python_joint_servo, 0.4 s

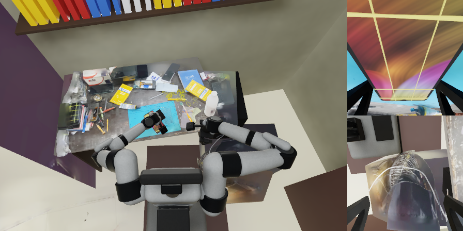R joints -51 72 -66 -139 5 59 -58, 308 -167 151, -9 10 -99, 99 -10 -10, 89. L joints -26 37 -51 -103 -77 -2 -78, 484 134 17, 34 26 -91, -60 80 0, 76. Camera -117 -20 1213, 47 2 -88, -1 -100 -2
right.servo_j([-0.899, 1.261, -1.157, -2.435, 0.092, 1.024, -1.021])
right.gripper.move(0.089)
left.servo_j([-0.459, 0.647, -0.894, -1.799, -1.349, -0.027, -1.361])
left.gripper.move(0.076)

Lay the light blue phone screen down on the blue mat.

right.servo_j([-0.852, 1.163, -1.046, -2.285, 0.480, 1.073, -0.916])
left.gripper.move(0.035)
